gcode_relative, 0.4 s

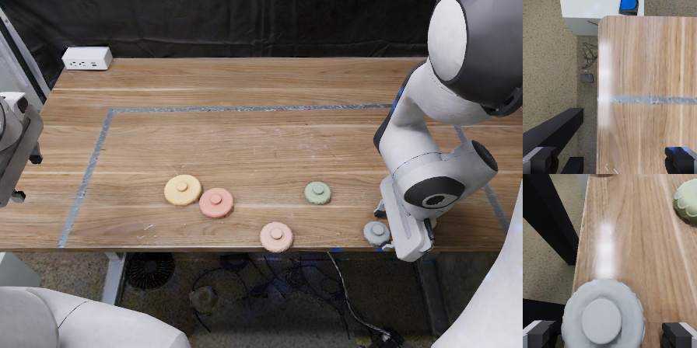R 333 -236 21, 0 42 -91, 100 -2 -1, 74. L 342 488 223, 0 0 -100, 100 0 0, 77. Camera -98 54 781, 62 -1 -79, -2 -100 0

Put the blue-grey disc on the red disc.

T1 G91 G1 X-0.2 Y2.1 Z16.8 A-16.5 B0.0 C-0.1 S56.4
T2 G91 G1 X0.5 Y-0.1 Z0.5 A0.0 B0.0 C0.0 S78.0
